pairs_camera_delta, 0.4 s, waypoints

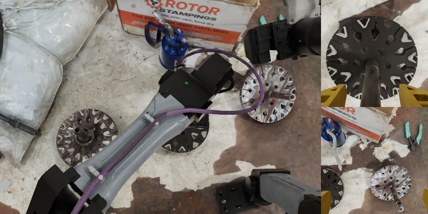R 222 -130 558, -11 -20 97, 97 -24 6, 93. L 52 17 703, 2 13 99, 100 9 -4, 49. Camera 801, 0 -29 -96

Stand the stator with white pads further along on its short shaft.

R: position x=+0 y=+0 z=+0 | L: position x=-2 y=-17 z=-87 rotation rx=+9.9 ry=-2.4 rz=-0.2 grip=+8
